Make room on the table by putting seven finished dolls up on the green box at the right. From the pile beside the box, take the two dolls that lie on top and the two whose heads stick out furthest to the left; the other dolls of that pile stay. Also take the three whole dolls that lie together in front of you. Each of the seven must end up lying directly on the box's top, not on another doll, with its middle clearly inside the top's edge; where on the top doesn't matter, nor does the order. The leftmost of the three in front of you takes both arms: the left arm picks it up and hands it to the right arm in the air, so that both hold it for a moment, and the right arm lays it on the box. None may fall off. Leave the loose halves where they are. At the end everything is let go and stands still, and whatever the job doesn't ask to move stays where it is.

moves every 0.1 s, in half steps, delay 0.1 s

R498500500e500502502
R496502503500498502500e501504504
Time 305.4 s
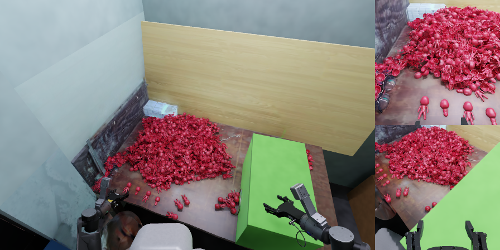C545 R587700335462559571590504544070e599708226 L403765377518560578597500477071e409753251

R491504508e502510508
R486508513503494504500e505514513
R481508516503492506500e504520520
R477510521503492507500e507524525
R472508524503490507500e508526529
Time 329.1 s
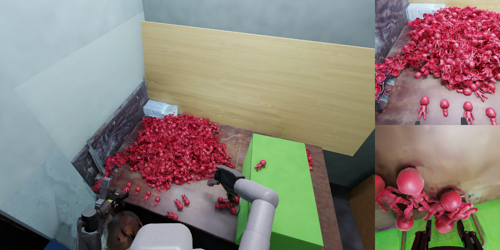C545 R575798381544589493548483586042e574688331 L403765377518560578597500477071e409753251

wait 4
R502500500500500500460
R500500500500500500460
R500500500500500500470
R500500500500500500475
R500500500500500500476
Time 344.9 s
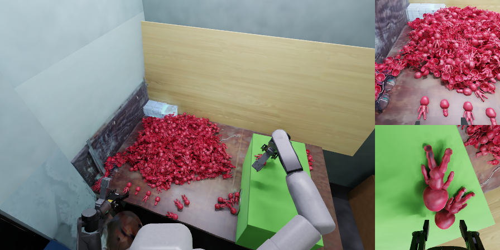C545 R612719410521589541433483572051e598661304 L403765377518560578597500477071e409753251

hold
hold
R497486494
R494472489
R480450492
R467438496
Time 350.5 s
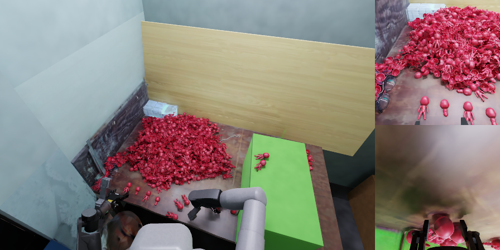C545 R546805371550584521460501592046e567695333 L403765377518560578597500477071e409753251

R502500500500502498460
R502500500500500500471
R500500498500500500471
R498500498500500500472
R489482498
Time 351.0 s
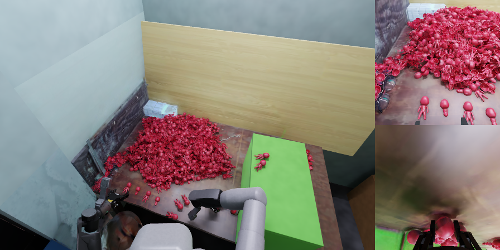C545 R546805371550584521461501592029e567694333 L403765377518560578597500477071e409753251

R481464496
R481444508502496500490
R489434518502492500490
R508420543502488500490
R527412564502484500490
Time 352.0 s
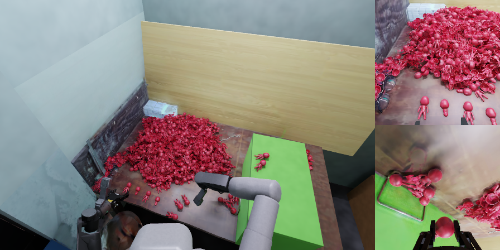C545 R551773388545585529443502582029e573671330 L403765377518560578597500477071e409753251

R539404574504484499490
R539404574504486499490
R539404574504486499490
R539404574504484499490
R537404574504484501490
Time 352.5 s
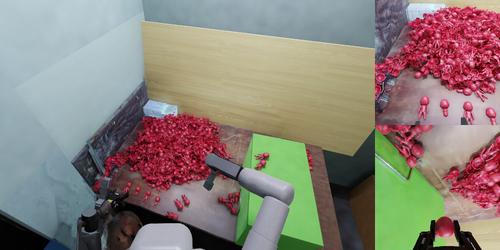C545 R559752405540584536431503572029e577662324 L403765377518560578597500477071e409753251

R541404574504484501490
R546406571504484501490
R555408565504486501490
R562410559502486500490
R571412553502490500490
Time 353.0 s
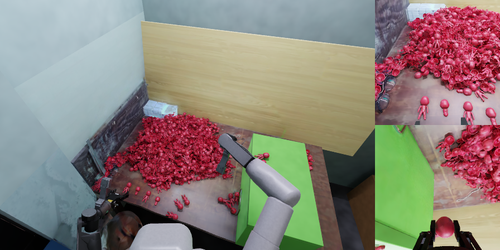C545 R571730421534584542420502560029e578658322 L403765377518560578597500477071e409753251

R575416551504492501490
R577424542504492501490e495508507
R580430535502494500490e490514512
R564452526502496502490
R548464519502496502490
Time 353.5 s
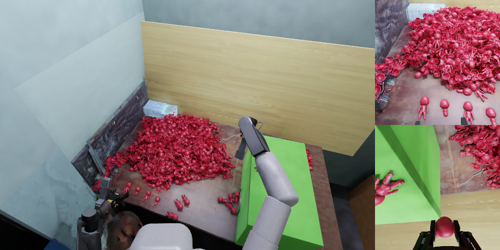C545 R589712432530584545415502553029e577659323 L403765377518560578597500477071e409753251

R522482510
R507492505
R496500503
hold
hold
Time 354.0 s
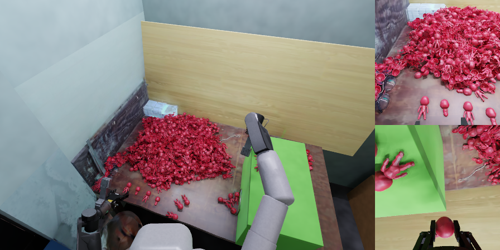C545 R594708433529584546415501552029e575660325 L403765377518560578597500477071e409753251

R516514501e506508501
R559550501e520524498
R596580492e534536496
R592576482e531532494
R548540487e517516495
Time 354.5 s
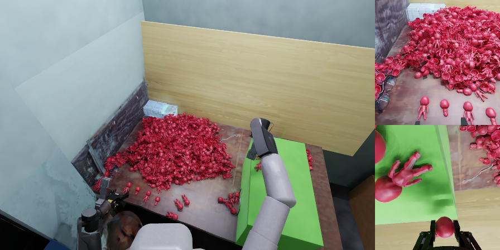C545 R605718434529583547414501551029e578664324 L403765377518560578597500477071e409753251

R513510495
hold
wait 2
R502500500500498500524
R502500500500498500524
R502500498498500500521
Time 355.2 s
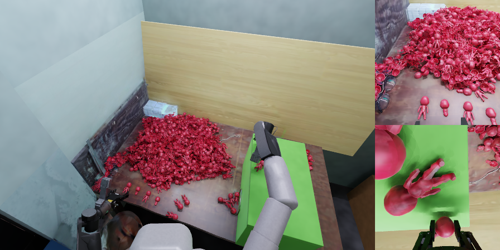C545 R609721433529584547414501551039e580665324 L403765377518560578597500477071e409753251

R500500500498500500505
hold
hold
hold
R495484493
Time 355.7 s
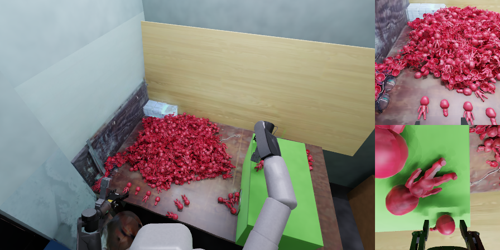C545 R609721433529584546414501551051e579665324 L403765377518560578597500477071e409753251

R491470487
R479448498
R469438508
R461446522
R463460530
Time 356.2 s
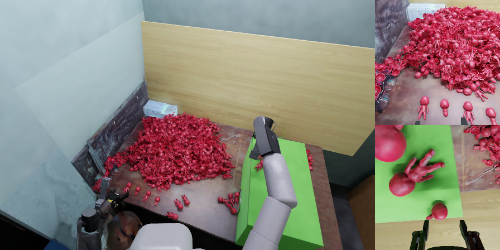C545 R604712432528584546414501551051e578662324 L403765377518560578597500477071e409753251

R479482518
R489496508
hold
hold
hold
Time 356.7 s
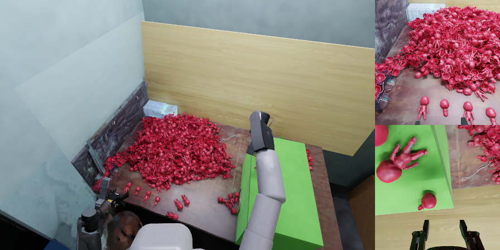C545 R601708435529584546414501551051e571663328 L403765377518560578597500477071e409753251

R496502501e506498497
R489506508502502502500e504500497
R481512516507504503500e502502500
R467520521507504507500e500502500
R460528524508504509500e497506505
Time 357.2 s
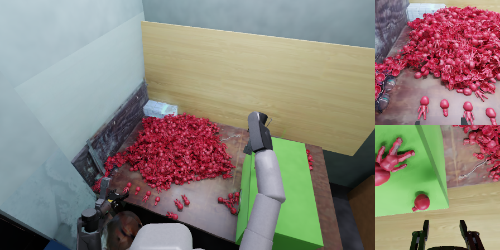C545 R597710438527583548415497553051e570663328 L403765377518560578597500477071e409753251

R457534529510508508500e493510507
R443544529510508510500e491512508
R438552528509510513500e489514508
R435558525509514515500e486516511
R432566519509518515500e488518511
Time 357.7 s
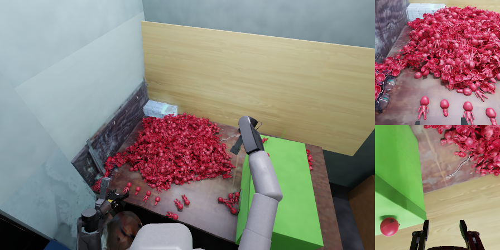C545 R584719445523581554421483559051e569666330 L403765377518560578597500477071e409753251

R433574511507520515500e488518511
R429582503503522518500e484522511
R433588492501524516500e484522511
R435594482501528516500e486522511
R441600469497530515500e485522509
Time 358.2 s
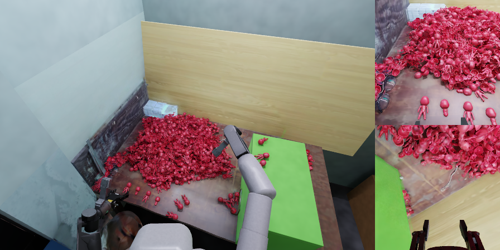C545 R568737447522580555440467573051e565671333 L403765377518560578597500477071e409753251

R447604455492532514500e483524509
R451606444492534512500e483526509
R456608431489536508500e483524509
R460606418485536507500e483524507
R467602411485536505500e483524507
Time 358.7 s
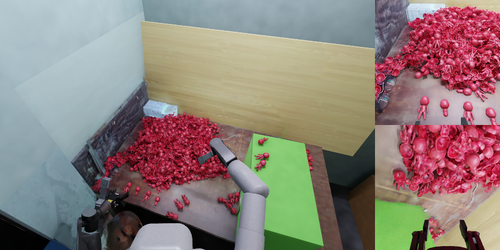C545 R556762434529586542471466589051e561677335 L403765377518560578597500477071e409753251

R473596403484536501500e485524507
R478590396482534499500e485524505
R477580390481532498500e487522505
R483570391481530496500e489520504
R485562393481528496500e489520504
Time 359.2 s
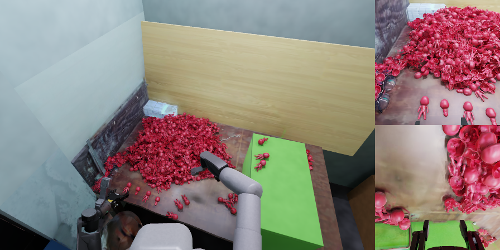C545 R550783410538591519502479598051e558682336 L403765377518560578597500477071e409753251

R491550400482526493500e488518502
R493540410484522491500e488516502
R493530422486518492500e490514502
R494524436489514494500e494510501
R497516454493510495500e496508501
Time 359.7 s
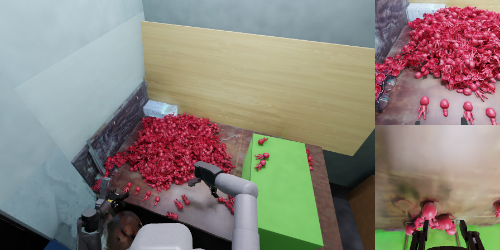C545 R547793387545589498522491597051e555686337 L403765377518560578597500477071e409753251

R498510470495506497500e498504500
R500504488e498502500
hold
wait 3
R512522498e502514500
R532560496e507542497
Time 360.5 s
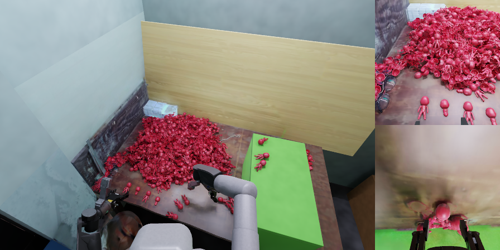C545 R547795382546588494526493596051e555687337 L403765377518560578597500477071e409753251

R539570492e511550496
R527542491e509530496
R507512497
hold
R501500504
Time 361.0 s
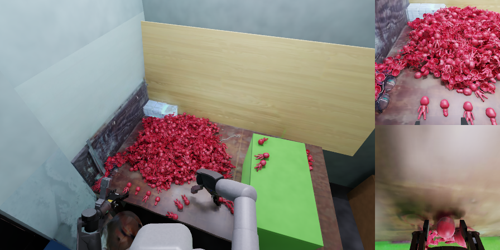C545 R552805381547588493526494596051e556694336 L403765377518560578597500477071e409753251

hold
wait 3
R500500502500500500460
R502500502500500500460
R502500500500500500460
R500500498500500500473
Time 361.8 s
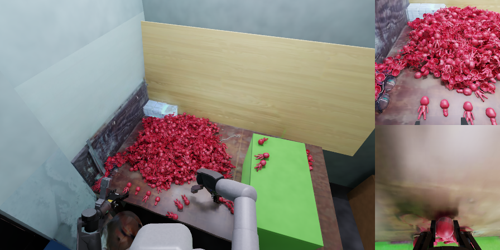C545 R552805382546588494526493596028e556694336 L403765377518560578597500477071e409753251

R500500498500500500474
R500500500500500500474
hold
R492480502
R484462503
R483442509500492500490
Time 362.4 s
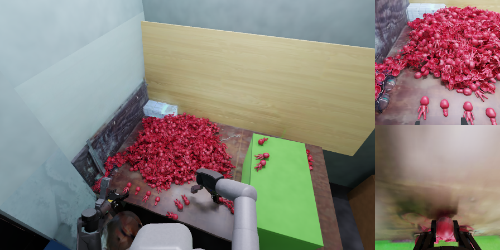C545 R552804381546588493526494596027e556693337 L403765377518560578597500477071e409753251

R486434511500484500490
R497426515502474500490
R507422515502466500490e542436486
R515418513500462500490e549436480
R511420512500462502490
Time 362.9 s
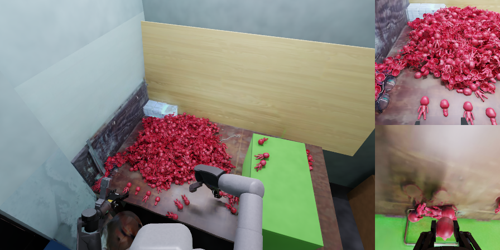C545 R550787384547588503504494600027e561678335 L403765377518560578597500477071e409753251

R513418516502462502490
R515418513500464500490
R517416513500464500490e550450464
R515416515502462500490e557458458
R512420512502464502490
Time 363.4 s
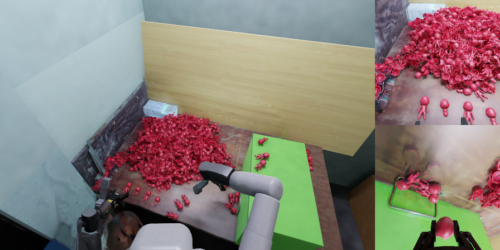C545 R554768387543588519470494595027e571664328 L403765377518560578597500477071e409753251

R513418514502464502490
R515418513500462500490
R517418513502464500490e555480449
R519420513502464500490e561492446
R518424509501464504490
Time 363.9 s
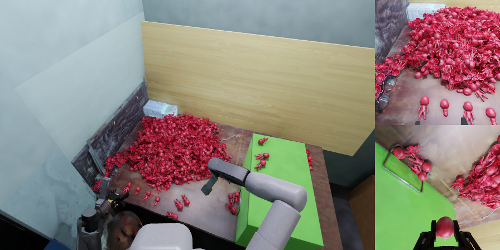C545 R557749390534588532439495579027e584655316 L403765377518560578597500477071e409753251

R524426508502464502490
R530426508502464502490
R536430505502468502490e554516443
R542428504502474502490e551526447
R557424497500480502490
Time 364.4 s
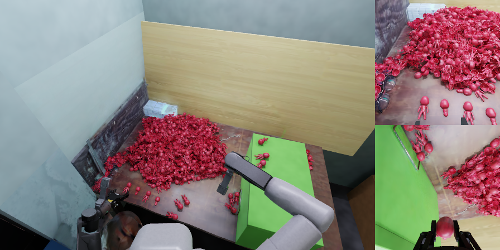C545 R563733392523588541418495557027e596655304 L403765377518560578597500477071e409753251

R575414496502486502490
R588414493505488503490
R591420489505486503490
R593428486502488502490
R591432487502490502490
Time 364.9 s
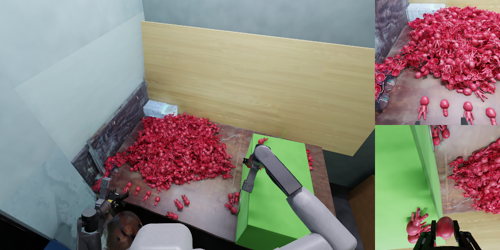C545 R583714388514589543409495541027e606662289 L403765377518560578597500477071e409753251

R569446491502492502490e516526477
R554458494504494501490e511520486
R526480497
R510492498
hold
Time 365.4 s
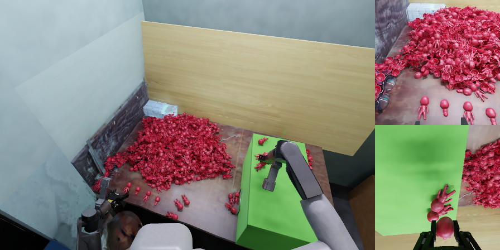C545 R596704387511588546406493535027e609666284 L403765377518560578597500477071e409753251

hold
hold
R510510500e502506498
R533534502e509524492
R557564501e515542483
R570584493e518554476
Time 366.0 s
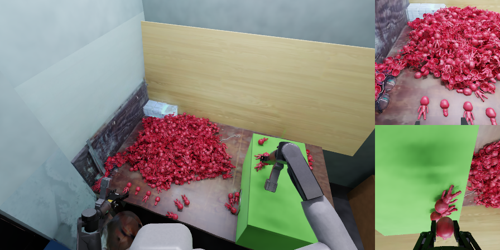C545 R600707387512588547406494534027e610669283 L403765377518560578597500477071e409753251

R564584486e515552475
R544562485e510536480
R519530490e504516491
R504508497
hold
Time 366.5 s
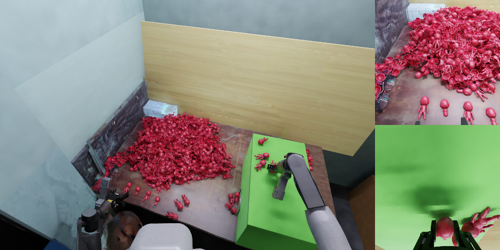C545 R611721385511588545407494535027e613677279 L403765377518560578597500477071e409753251

hold
hold
R500500500500500500520
R500500500500500500520
R500500500500500500517
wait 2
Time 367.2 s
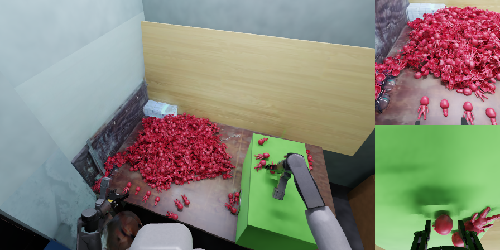C545 R611721385511588546407494535045e613677279 L403765377518560578597500477071e409753251

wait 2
R499486494
R498470488
R482452491500498502500
R469440496500496502500
R443434511498492502500
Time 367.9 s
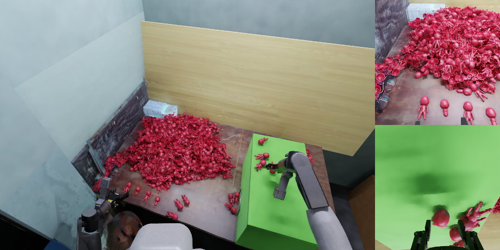C545 R610717383510589545407493535045e613677278 L403765377518560578597500477071e409753251

R423432523497488505500
R417436526495488505500
R423442525495488505500
R443456519496490503500
R458470514498494500500
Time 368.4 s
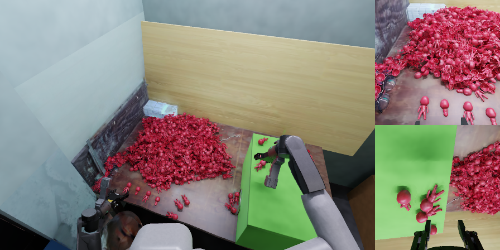C545 R590700387500591542404488525045e607662286 L403765377518560578597500477071e409753251

R479486508
R493496503
hold
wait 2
R493508503e497498505
R476530511496502499500e491496516
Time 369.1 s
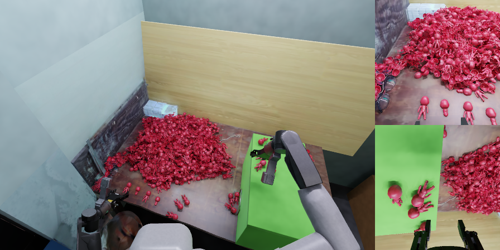C545 R586697389499591542404488524045e605658289 L403765377518560578597500477071e409753251

R453562519491502498500e482492534
R428594526487502496500e473492550
R408626528487502494500e466496566
R389654525487498494500e458506577
R370680515487494494500e450518587
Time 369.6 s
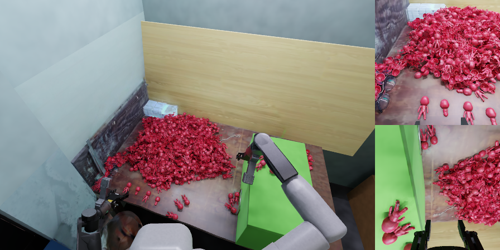C545 R570717396502593536404491528045e599657300 L403765377518560578597500477071e409753251

R358698501489488498500e444530590
R345708479492482502500e440544589
R341708455495480505500e439558583
R336700432494478509500e437570577
R338678411494476513500e441574564
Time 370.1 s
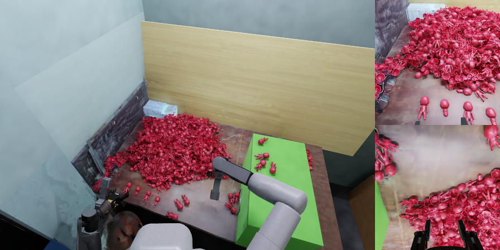C545 R533763395496594534402489518045e585666320 L403765377518560578597500477071e409753251

R351650402495476517500e447572551
R371618403495478517500e454566537
R405584419496484513500e466552525
R441550446498490509500e478534514
R473520475497496505500e491514506
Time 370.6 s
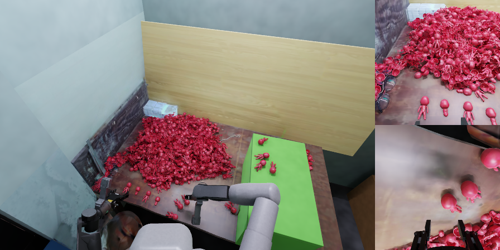C545 R502793376479593531403477503045e574680330 L403765377518560578597500477071e409753251

R493504493
hold
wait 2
R493522507e487514507
R485562517e465540517
R483574516e459550518
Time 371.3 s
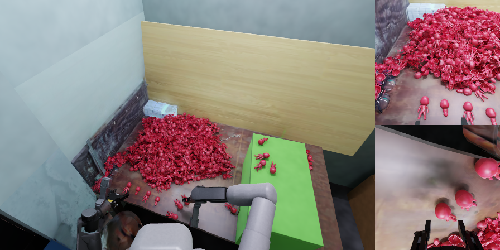C545 R500795375477593530403475502045e573683331 L403765377518560578597500477071e409753251

R493548503e475532509
R498516498
hold
hold
hold
R502502502502500500460
